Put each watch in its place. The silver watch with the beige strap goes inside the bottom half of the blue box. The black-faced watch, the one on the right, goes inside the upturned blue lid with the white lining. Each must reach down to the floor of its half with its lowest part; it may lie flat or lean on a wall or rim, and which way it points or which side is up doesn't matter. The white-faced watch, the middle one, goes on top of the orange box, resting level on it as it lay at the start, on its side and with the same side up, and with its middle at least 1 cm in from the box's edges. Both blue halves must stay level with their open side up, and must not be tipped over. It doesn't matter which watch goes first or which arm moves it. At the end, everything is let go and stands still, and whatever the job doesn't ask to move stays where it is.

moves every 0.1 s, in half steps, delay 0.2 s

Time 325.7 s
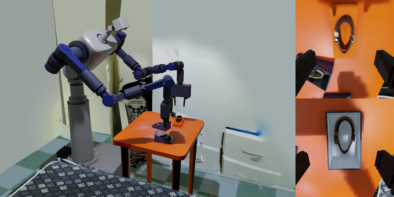C520 R531682643500600500471500404062e449633621 L558677710501600498595498468058e499630771

hold
hold
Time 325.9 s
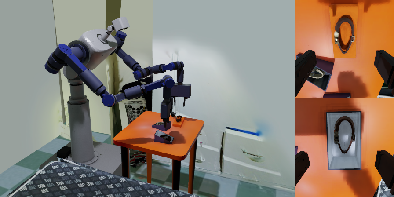C520 R531682643500600500471500404062e449633621 L558677710501600498595498468058e499630771

hold
hold
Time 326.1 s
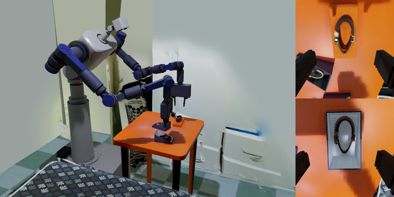C520 R531682643500600500471500404062e449633621 L558677710501600498595498468058e499630771

hold
hold
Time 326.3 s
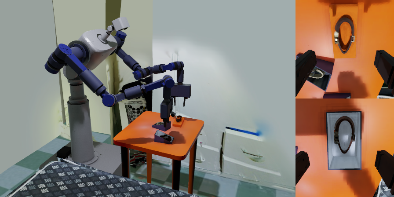C520 R531682643500600500471500404062e449633621 L558677710501600498595498468058e499630771

done
